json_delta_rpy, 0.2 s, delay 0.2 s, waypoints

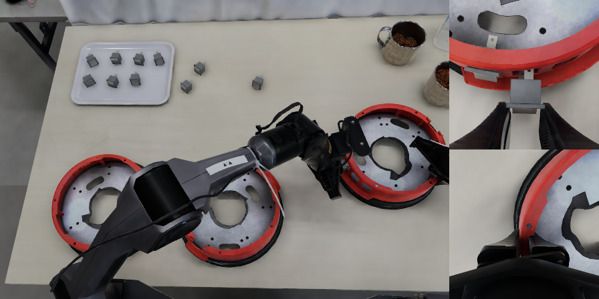R 281 -377 56, -3 -1 -100, 62 78 -3, 9. L 293 -159 68, 11 -39 -91, -97 -25 -1, 24. Camera 0 1 853, 38 8 -92, 6 -100 -7

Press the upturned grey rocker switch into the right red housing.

{"right": {"position": {"x": 1.2, "y": 2.4, "z": -5.8}, "rotation": {"roll": 0.8, "pitch": -0.1, "yaw": -1.0}, "grip": 0.00}, "left": {"position": {"x": -0.6, "y": -2.0, "z": -2.7}, "rotation": {"roll": -0.1, "pitch": -0.1, "yaw": -0.7}, "grip": 0.17}}
